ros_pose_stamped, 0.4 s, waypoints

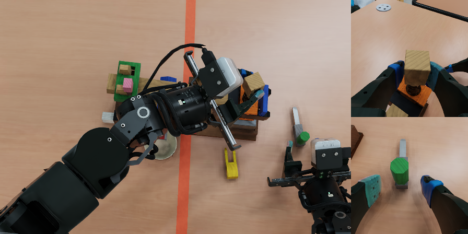R 264 -225 26, 86 12 -50, 13 -99 -1, 43. L 316 -108 187, 42 -86 -30, -90 -44 1, 24. Camera 44 4 914, 29 1 -96, 3 -100 0
right_pose: {position: {x: 0.2638, y: -0.2255, z: 0.0260}, orientation: {x: -0.865, y: -0.053, z: -0.498, w: 0.037}}
right_gripper: {position: 0.0433}
left_pose: {position: {x: 0.3165, y: -0.1084, z: 0.1873}, orientation: {x: 0.686, y: -0.422, z: 0.500, w: 0.318}}
left_gripper: {position: 0.0238}

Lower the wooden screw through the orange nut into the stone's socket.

right_pose: {position: {x: 0.2638, y: -0.2256, z: 0.0261}, orientation: {x: -0.864, y: -0.053, z: -0.499, w: 0.037}}
right_gripper: {position: 0.0447}
left_pose: {position: {x: 0.3163, y: -0.1081, z: 0.1854}, orientation: {x: 0.684, y: -0.422, z: 0.501, w: 0.320}}
left_gripper: {position: 0.0218}
